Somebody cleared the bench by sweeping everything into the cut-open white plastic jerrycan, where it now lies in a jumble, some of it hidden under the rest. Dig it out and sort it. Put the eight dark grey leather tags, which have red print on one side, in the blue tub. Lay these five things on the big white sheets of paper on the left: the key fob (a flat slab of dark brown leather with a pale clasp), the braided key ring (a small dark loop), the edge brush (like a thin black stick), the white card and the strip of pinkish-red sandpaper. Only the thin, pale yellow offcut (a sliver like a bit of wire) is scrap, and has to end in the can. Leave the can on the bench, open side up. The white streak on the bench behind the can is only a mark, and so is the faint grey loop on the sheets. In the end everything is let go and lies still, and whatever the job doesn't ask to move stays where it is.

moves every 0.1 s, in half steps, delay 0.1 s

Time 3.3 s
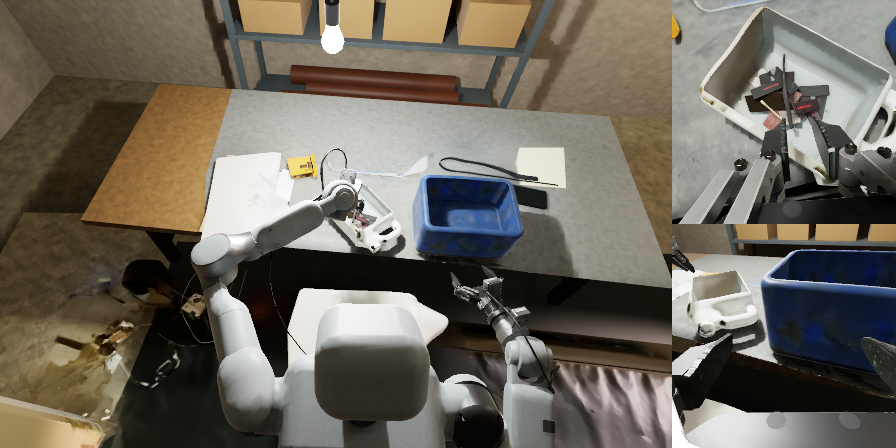C557 R591762381476530592597504524101e598767224 L511773443513587547597499474020e423713359

L506550536478478505500e581468526
L497526525489488504500e546468514
L491504516500496504500
L497500503
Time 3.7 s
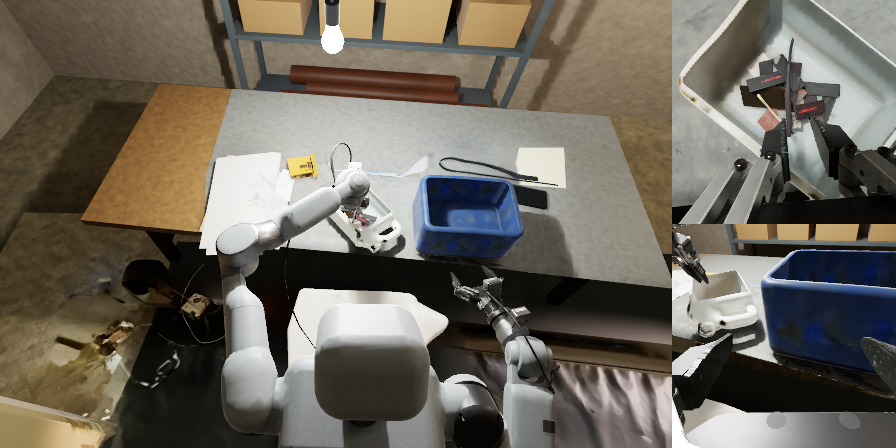C557 R591762381476530592597504524101e598767224 L512781448506593537599499485020e435710363

hold
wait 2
L502522510
L503542521
L502566525
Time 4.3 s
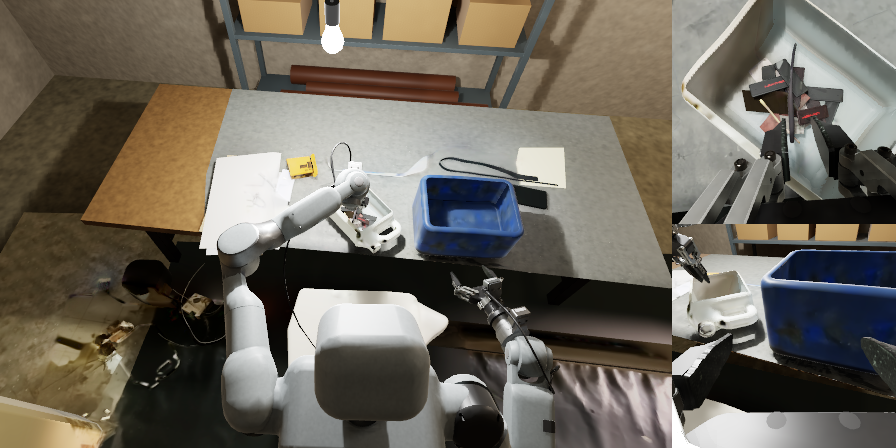C557 R591762381476530592597504524101e598767224 L512783450506592538599500485020e437710364

L500576529e534508507
L499574526e535502505
L493564525
L494544517
